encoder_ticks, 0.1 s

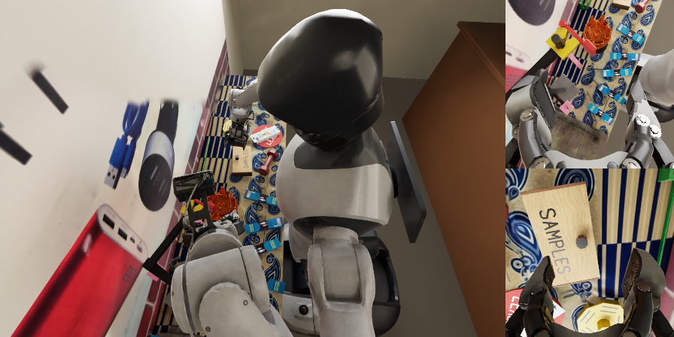R joints -92 3 76 -104 -64 -54 8, 322 -387 116, 11 35 -93, 99 -2 11, 81. L joints 94 9 -149 -122 -47 -19 -77, 270 171 553, 25 -64 -72, -93 -36 -1, 80. Camera 168 380 1055, 5 -57 -82, -100 -9 0
998,2081,2907,867,1315,1431,2134,81,3117,2153,355,659,1512,1836,1169,80

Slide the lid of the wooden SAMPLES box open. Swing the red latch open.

993,2094,2910,855,1301,1407,2136,80,3116,2166,352,661,1499,1839,1168,79
